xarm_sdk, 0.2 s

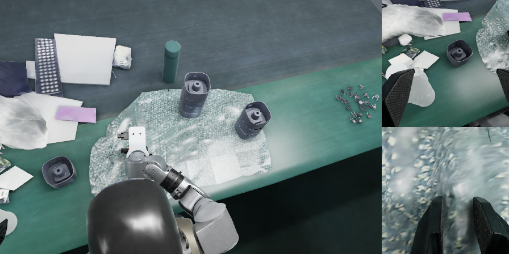R 326 -58 18, 60 -16 -78, -23 -97 2, 24. L 162 283 272, 76 -29 -58, -35 -94 1, 82. Camera 2 -4 865, 37 -26 -89, -32 -94 14
right.set_servo_cartesian([325.6, -57.8, 18.0, 178.4, -38.6, -12.3])
right.set_gripper_position(253)
left.set_servo_cartesian([161.8, 282.6, 271.7, 179.5, -54.2, -20.0])
left.set_gripper_position(850)

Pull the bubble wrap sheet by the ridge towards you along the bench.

right.set_servo_cartesian([326.8, -59.4, 19.0, 178.5, -38.8, -12.9])
right.set_gripper_position(0)
left.set_servo_cartesian([161.9, 282.7, 271.8, 179.6, -54.2, -20.1])
